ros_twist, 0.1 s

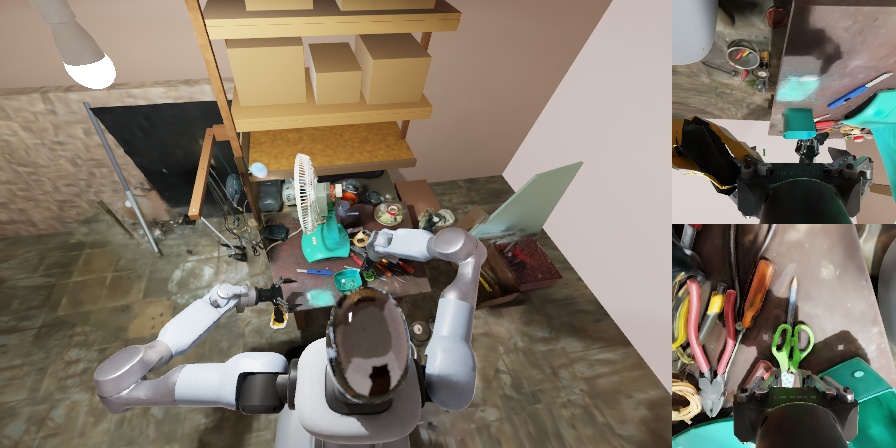R 548 -89 12, 9 25 -97, -95 31 -1, 26. L 377 181 140, 26 -87 -42, 96 29 1, 103. Camera -117 61 1216, 62 -2 -78, -1 -100 2

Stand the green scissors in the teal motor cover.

right_twist: {linear: {x: -0.004, y: 0.002, z: 0.115}, angular: {x: 0.03, y: -0.01, z: -0.03}}
right_gripper: {position: 0.000}
left_twist: {linear: {x: 0.000, y: 0.000, z: 0.000}, angular: {x: 0.00, y: 0.00, z: 0.00}}
left_gripper: {position: 0.103}
